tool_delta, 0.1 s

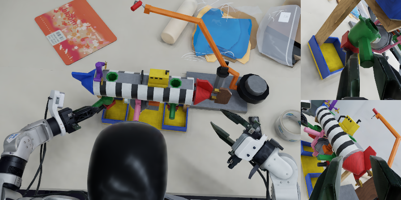R 156 659 330, -75 -6 66, 55 -61 56, 32. L -155 778 423, 82 18 55, 49 -70 -51, 15. Camera 893, 0 87 50, 100 0 0

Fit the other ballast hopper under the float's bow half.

R500500500500500500501 L501506509495494500494
